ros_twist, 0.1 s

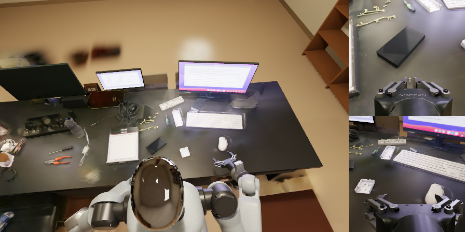R 302 -350 145, 79 19 -58, 25 -97 2, 102. L 359 76 10, 63 -23 -74, -33 -94 1, 16. Camera -104 -43 1278, 54 -4 -84, -10 -99 -2

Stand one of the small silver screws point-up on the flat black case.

right_twist: {linear: {x: 0.000, y: 0.000, z: 0.000}, angular: {x: 0.00, y: 0.00, z: 0.00}}
right_gripper: {position: 0.102}
left_twist: {linear: {x: 0.000, y: -0.010, z: -0.016}, angular: {x: 0.00, y: 0.00, z: 0.00}}
left_gripper: {position: 0.015}
